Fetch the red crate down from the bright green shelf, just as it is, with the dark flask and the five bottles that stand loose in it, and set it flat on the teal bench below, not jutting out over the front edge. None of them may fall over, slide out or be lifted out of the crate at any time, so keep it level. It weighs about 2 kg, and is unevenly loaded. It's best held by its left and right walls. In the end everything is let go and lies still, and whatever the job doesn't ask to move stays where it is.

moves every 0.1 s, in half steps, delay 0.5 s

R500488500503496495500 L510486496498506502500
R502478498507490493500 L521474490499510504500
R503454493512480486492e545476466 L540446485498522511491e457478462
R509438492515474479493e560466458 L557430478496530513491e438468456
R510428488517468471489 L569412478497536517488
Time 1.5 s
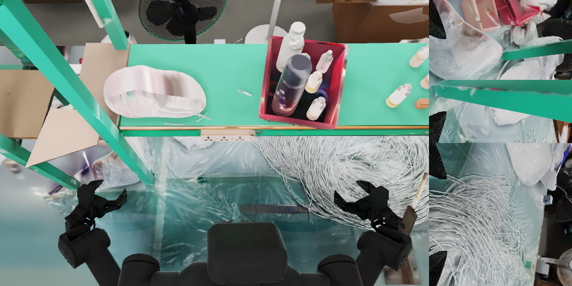C568 R620803333470558576593501536095e583759219 L401803339531557576592501462095e435761224

R507420491519466470491 L582404478499538516491
R509414492522468472490 L583396486505536517490
R508410497522468472493e556468493 L583398488507536515493
R510412500521468470490e559468502 L584398494509536515490e442476520
R508412501521466468493 L585394500511534516493e439476534
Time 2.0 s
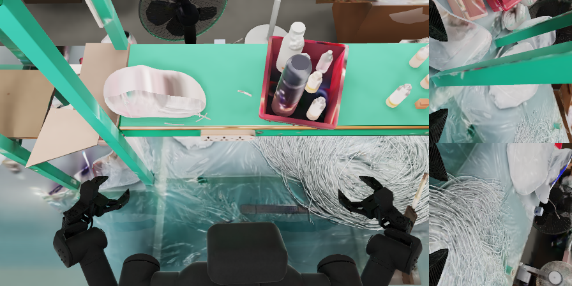C568 R620792333464553577585485550089e591755215 L410791336539561569584506446088e427758219

R509410507521468470490 L588396506513532518490
R508404513521468470493 L591396511515532518493
R507402517521468470490 L592398515517534517490
R505400519523470470493 L592398519521534517493
R504402524523470468490 L593402523523532518490
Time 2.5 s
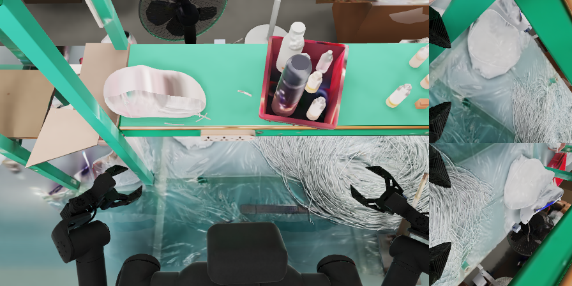C568 R620769332454548574558454567076e603748214 L431765333551565557561519423074e415752221

R503402528523470468493 L594406527526530520493
R498402535525470467490 L595410533528530522490
R496406539525472467493 L595414537528530524493
R493410544523474466490 L594422541531530527490e480400625
R491414546524474464493 L591428548533528529493
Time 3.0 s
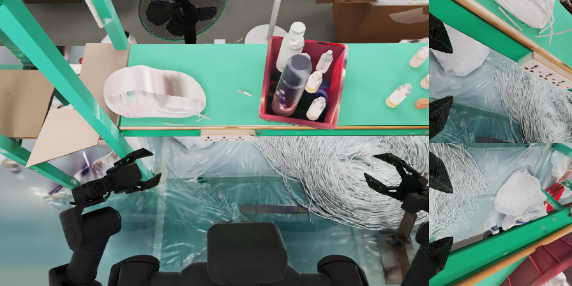C568 R621745335445548569522429567063e617741222 L454739336556566551533538414062e400744241

R488422549526474461490 L589436550533526531490
R486428553524474462493 L590442554534526533493
R482436554524474460490e532404560 L592450556534528535490
R482442554526476459493 L591458558534528535493
R481450554521478456495 L585466561532530533495
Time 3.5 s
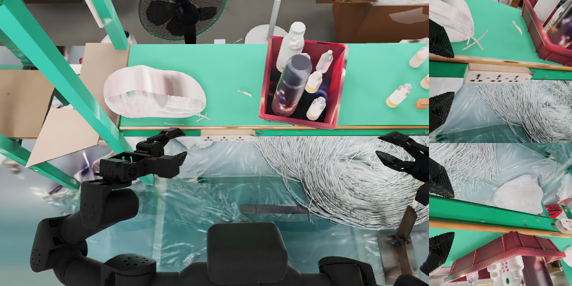C568 R619722344442550564482415550050e630727238 L478719346555565552500562422049e393725271

R477450557519478454500 L581472564530532534500
R471444559513480453500 L577476570528534532500
R462444565506482452500 L575478571525536530500e561468549
R452446563494486452500 L565482572521538529500e560464543
R447444557483492456500 L560486571515542528500
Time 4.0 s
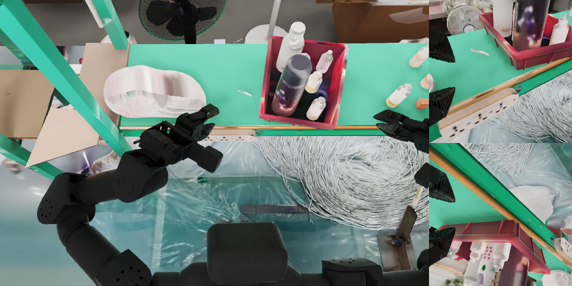C568 R614709357446557562443421523038e636707254 L501707360550564559462577449037e403708295

R457452544476500463500 L546486567508540525500
R461460533473504470500e445390560 L538486561506540521500
R477468522476508476500 L526488548501534518500
R488472516476510480500 L517490540496526515500
R493478509484508486500 L513490528497518509500
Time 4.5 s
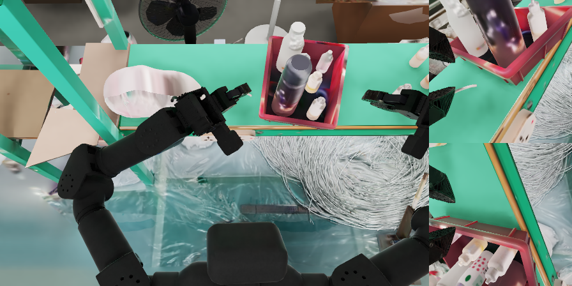C568 R608703370467578553413453515037e630692278 L520702377552565556429569487036e418699308

R501484506492506489500 L507492519499510504500
R500490502497502494500 L501496508
R498496502
hold
hold
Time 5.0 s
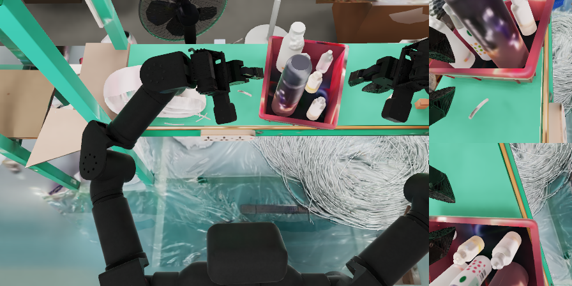C568 R600697377486593534406477527037e616671292 L529701389556573539418556513036e435684315

hold
hold
R490516504 L513514506
R483534509 L524530512
R480562515 L537552518
